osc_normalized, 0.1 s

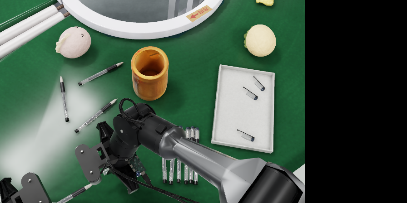R 233 74 70, -11 29 -95, -88 -47 -4, 12. L 134 213 78, 26 -32 -91, 84 54 5, 5. Camera 7 -9 850, 45 -1 -89, 0 -100 2

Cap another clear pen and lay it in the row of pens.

[0.000, 0.008, 0.000, -0.002, 0.003, 0.002, 1.00, 0.004, -0.006, -0.002, 0.000, 0.000, 0.000, 1.00]
